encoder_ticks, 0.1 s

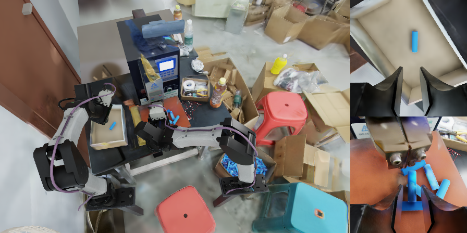R joints 66 110 75 -13 65 34, 308 39 146, 95 -10 -30, -6 -99 16, 28. L joints 6 87 65 -39 10 35, 350 328 127, 50 -12 -86, -48 -86 -16, 26. Camera -150 12 887, 53 -4 -85, -10 -100 -2
2802,3294,2905,1905,2793,2438,28,2116,3036,2793,1604,2162,2445,26

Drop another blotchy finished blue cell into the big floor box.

2793,3295,2899,1929,2783,2421,28,2116,3036,2793,1604,2162,2445,26
